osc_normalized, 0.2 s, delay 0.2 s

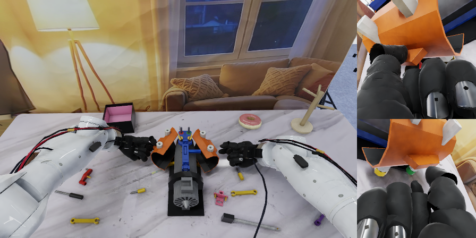R 564 -162 81, 36 93 4, 0 -4 100, 20, tips -53 -115 189, -42 -143 198, -50 -116 104, -25 -109 113, -14 -106 108. L 579 81 85, 26 -96 -2, -3 2 -100, 8, tips -13 127 204, -5 132 198, -23 116 122, -2 109 119, 11 106 111. Camera 88 -19 703, 71 2 -70, 1 -100 -2

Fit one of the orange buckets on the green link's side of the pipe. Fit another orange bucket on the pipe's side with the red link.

[0.000, 0.000, 0.000, 0.000, 0.000, 0.000, 0.52, 0.000, 0.000, 0.000, 0.000, 0.000, 0.000, 0.000, 0.000, 0.000, 0.000, 0.000, 0.000, 0.000, 0.000, 0.000, -0.001, 0.000, -0.004, 0.000, -0.004, 0.001, 1.00, 0.000, 0.000, 0.000, 0.000, 0.000, 0.000, 0.000, 0.000, 0.000, 0.000, 0.000, 0.000, 0.000, 0.000, 0.000]
